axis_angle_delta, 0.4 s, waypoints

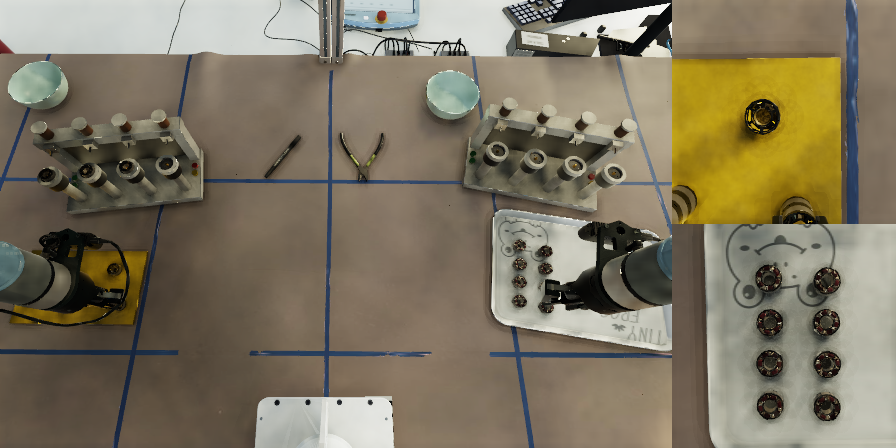R 292 -440 108, 0 0 -100, -19 -98 0, 39. L 303 439 41, 0 0 -100, -2 -100 0, 25. Camera 186 -21 802, 35 0 -93, 0 -100 0

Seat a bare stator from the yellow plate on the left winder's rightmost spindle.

right position: 0.0 0.0 0.0; gripper: 3.9
left position: 2.4 -0.9 4.8; rotation: 0.12 0.02 0.99 0.5; gripper: 0.0
